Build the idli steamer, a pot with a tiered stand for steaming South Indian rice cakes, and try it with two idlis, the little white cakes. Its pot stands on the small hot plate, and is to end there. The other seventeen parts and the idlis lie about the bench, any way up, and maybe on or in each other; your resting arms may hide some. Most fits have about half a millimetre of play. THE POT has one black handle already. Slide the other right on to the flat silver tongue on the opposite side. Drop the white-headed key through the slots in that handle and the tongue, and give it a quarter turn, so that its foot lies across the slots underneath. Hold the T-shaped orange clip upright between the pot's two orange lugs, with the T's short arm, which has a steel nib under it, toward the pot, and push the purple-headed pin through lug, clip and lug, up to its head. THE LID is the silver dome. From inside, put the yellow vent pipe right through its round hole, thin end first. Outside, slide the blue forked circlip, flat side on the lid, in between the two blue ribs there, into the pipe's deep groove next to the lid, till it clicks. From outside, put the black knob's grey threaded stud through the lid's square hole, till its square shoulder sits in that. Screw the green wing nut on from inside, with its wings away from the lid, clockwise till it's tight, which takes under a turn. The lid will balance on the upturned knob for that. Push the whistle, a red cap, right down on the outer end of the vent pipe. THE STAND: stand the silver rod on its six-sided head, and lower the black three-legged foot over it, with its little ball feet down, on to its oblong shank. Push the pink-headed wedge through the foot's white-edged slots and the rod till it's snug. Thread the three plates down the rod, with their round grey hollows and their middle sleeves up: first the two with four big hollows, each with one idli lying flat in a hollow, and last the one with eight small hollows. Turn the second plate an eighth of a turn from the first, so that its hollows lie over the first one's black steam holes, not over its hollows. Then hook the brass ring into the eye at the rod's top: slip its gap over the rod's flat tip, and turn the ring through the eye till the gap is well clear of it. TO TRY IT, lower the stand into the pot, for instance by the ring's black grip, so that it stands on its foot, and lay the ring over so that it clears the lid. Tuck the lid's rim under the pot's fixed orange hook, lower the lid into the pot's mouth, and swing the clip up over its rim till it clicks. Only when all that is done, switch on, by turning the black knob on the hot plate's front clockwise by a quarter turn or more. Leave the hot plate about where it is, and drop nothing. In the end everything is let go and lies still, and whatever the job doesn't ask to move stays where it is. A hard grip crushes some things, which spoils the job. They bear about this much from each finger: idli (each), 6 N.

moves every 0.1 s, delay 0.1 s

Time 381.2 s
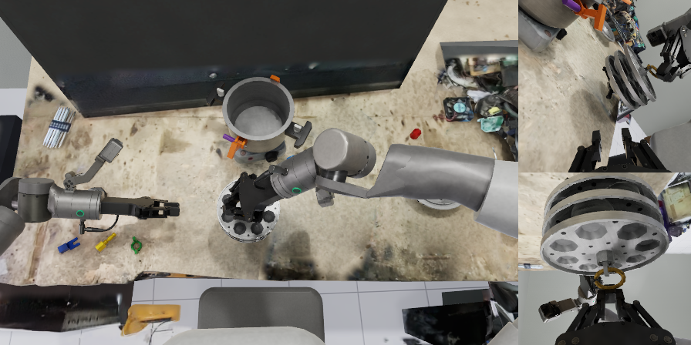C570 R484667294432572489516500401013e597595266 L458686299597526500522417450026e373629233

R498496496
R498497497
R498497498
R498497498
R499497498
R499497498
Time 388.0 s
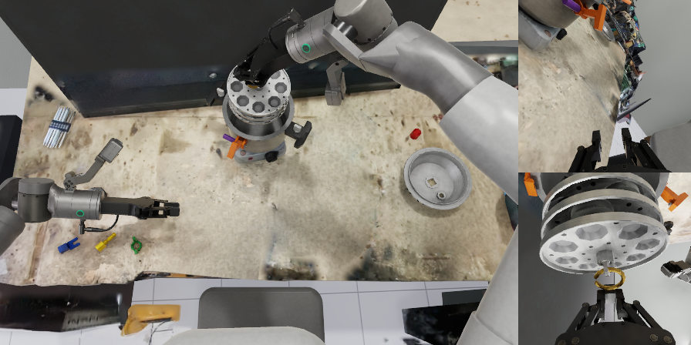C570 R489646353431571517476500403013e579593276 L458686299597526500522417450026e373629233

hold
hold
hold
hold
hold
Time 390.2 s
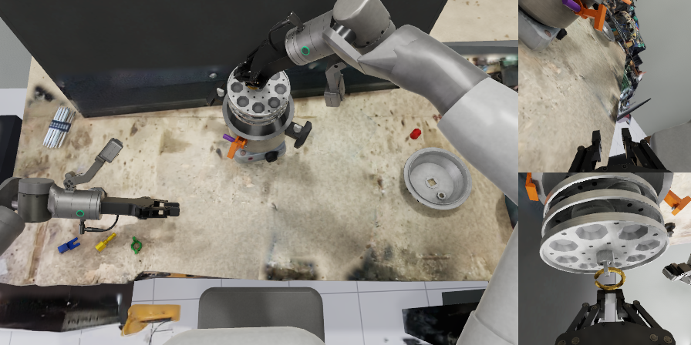C570 R489649354431571517475500403013e579594276 L458686299597526500522417450026e373629233

R500520498
R500522498
R501524497
R500524497
R500524497
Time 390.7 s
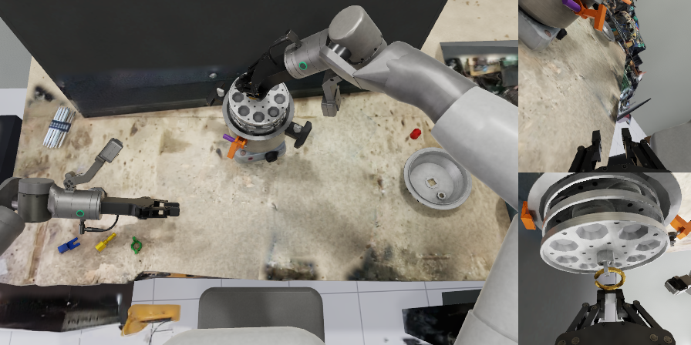C570 R490659354432571518475500403013e580598278 L458686299597526500522417450026e373629233

R500524497
R500523497
R500521497
R500516497
R499513497
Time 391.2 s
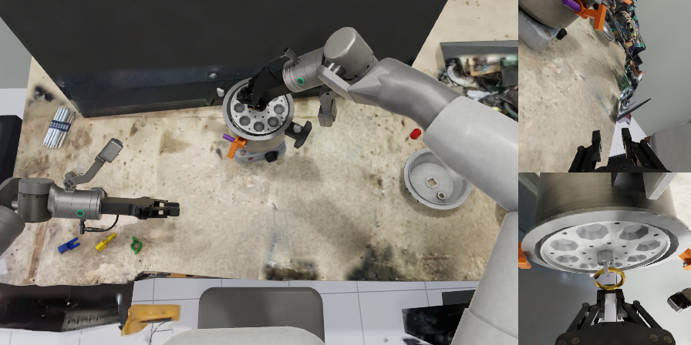C570 R490669354432571517475500403013e580602279 L458686299597526500522417450026e373629233

R499509498
R498507499
R498505500
R498504501
R499503502499500498490
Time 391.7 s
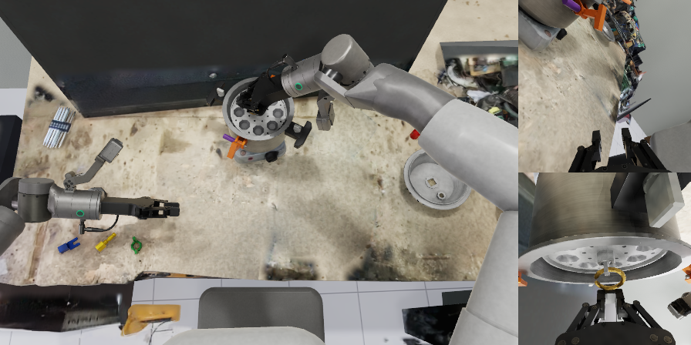C570 R489672354431571517476500403013e579603280 L458686299597526500522417450026e373629233

R499503501499500497490
R499503500499500495490
R500504500499500494490
R499503500499500494490
R500503500498500494490
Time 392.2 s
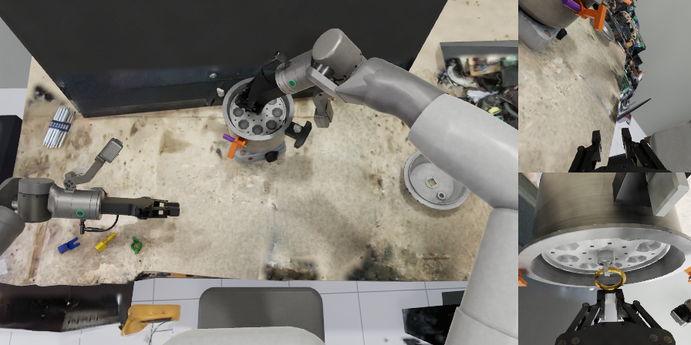C570 R488673354437576516475500403013e575602281 L458686299597526500522417450026e373629233

R500504500498500494490
R500504501499500494490
R500504500499500494490
R500503500499500493490
R500504500498500493490
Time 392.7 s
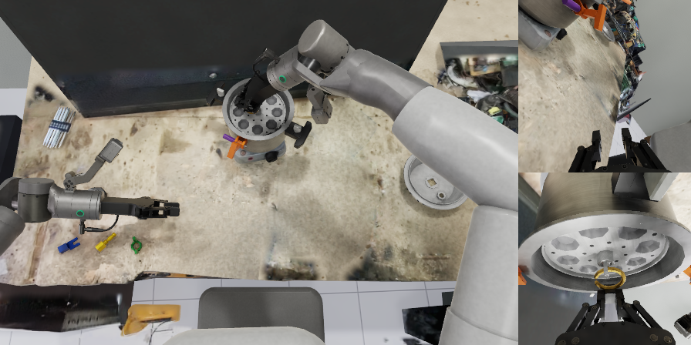C570 R488674354446583513475500403013e569600282 L458686299597526500522417450026e373629233

R500503500498500494490
R500503501499500494490
R500504500499500494490
R500504500499500494490
R501504500499500494490
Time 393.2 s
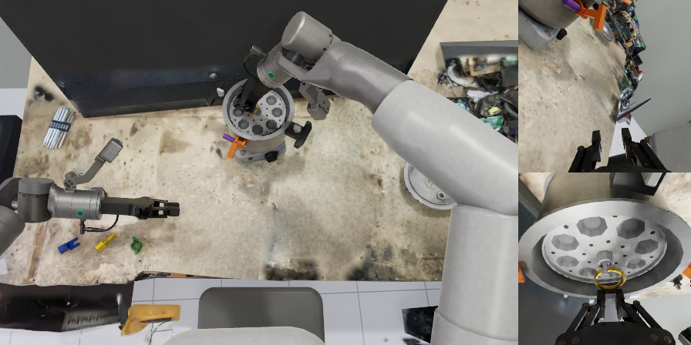C570 R488675354454588511475499403013e561599282 L458686299597526500522417450026e373629233

R501504500498500493490
R501504500498500493490
R500504501499500494490
R501504501499501495490
R501503501499501496490
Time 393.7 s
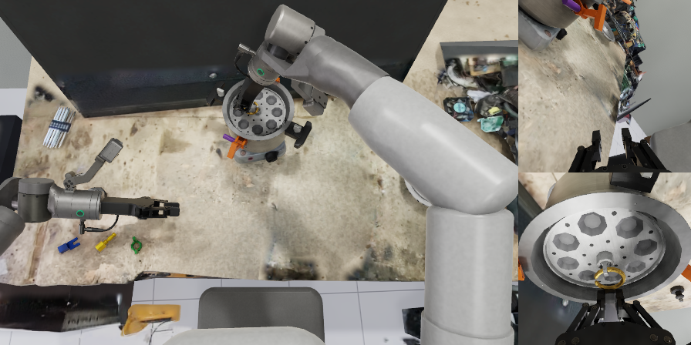C570 R488676354464593509475499403013e555599283 L458686299597526500522417450026e373629233

R501503500499500497490
R501502500e501506502
Re504506502
hold
hold
